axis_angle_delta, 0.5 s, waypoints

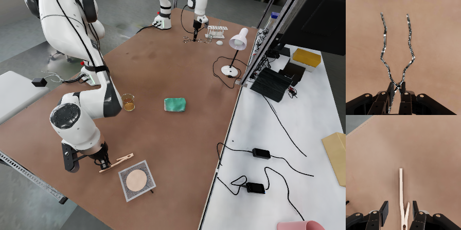R 505 -1011 95, -1 0 -100, -82 57 1, 44. L 447 283 80, 0 1 -100, 30 -95 0, 16. Camera 825 -1092 760, -20 55 -81, 90 43 7

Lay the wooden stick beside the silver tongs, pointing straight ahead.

right position: 0.4 0.0 -5.5; rotation: 0.39 -0.16 0.91 0.5; gripper: 4.4
left position: -3.2 -8.0 0.3; rotation: -0.01 -0.02 -1.00 6.5; gripper: 0.0
